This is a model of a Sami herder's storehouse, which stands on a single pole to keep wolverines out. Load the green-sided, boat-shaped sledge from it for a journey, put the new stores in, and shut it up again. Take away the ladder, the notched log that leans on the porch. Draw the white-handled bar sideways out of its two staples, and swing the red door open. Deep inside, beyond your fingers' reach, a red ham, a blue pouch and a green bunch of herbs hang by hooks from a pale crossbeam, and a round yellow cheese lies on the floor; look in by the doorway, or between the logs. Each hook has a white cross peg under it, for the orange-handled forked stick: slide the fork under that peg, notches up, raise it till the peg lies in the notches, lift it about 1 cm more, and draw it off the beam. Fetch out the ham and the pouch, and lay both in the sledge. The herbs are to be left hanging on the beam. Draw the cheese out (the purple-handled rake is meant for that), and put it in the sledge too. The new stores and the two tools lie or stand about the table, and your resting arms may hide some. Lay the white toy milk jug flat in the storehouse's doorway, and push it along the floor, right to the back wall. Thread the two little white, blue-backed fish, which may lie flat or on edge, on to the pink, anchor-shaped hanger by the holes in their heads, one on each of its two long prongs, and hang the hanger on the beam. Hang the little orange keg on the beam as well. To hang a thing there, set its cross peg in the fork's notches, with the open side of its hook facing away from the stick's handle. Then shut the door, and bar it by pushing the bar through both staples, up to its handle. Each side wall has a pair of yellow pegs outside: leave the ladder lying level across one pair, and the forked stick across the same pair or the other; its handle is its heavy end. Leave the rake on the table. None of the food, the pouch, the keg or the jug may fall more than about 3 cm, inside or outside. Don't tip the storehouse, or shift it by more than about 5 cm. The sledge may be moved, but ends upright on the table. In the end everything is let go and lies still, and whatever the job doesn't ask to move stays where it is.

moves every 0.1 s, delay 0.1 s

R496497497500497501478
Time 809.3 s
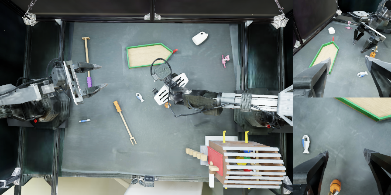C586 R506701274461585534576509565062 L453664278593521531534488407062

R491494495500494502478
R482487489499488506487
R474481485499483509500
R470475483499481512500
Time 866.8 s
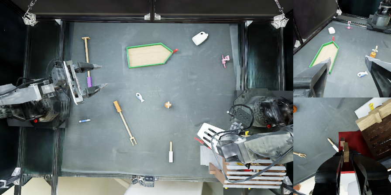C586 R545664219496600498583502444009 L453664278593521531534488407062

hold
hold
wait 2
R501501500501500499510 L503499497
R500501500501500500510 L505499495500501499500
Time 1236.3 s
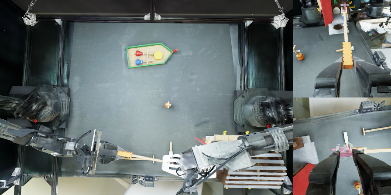C586 R522662199498591458401504512020 L470675207597522486486498401016

R499499502 L500499502
R499499502 L501498502
R499500502 L501498502
L500499502
R499500502 L501498501
L500499502
R500499502
hold
L500499502
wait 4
R500498502
R499497503
R499497502
R499497501
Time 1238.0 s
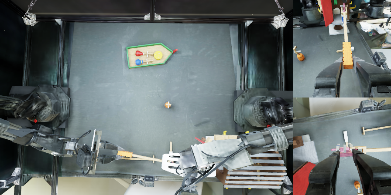C586 R522662200499591458401504512020 L471675208597521486486499401016

R499497500
R499497499
R499497499
R499498499
hold
hold
hold
R500498499
hold
hold
hold
hold
R499498499
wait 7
R498499501
R496498501
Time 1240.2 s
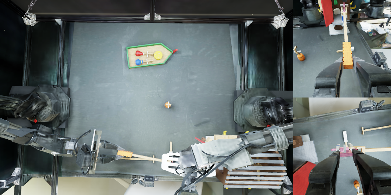C586 R521661200498591458401504512020 L470675208597521486486499401016

R494499501
R492501503
R493503503
R492504503
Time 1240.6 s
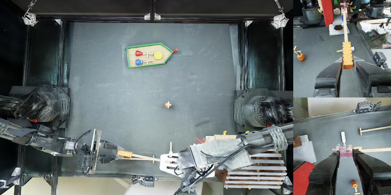C586 R520659200497591458401503512020 L470674208597521486486499401016

R491504503
R493504502
R496503502
R498503502
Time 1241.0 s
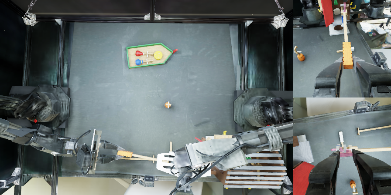C586 R517660200497591458401503512020 L470674208597521486486499401016

R499502502
R499504501
R499503501
R498503502
R499503502
R499503501
R499503502
R498503502
R499503501
R499503502
R499504501
R499504501
R499503501
R499503501
R499503501
R499503501
R498503502
R499503501
R499503502
R498503502
R499504501
R499504501
R499504502
R498502502
R498500502
R498504503
R498506502
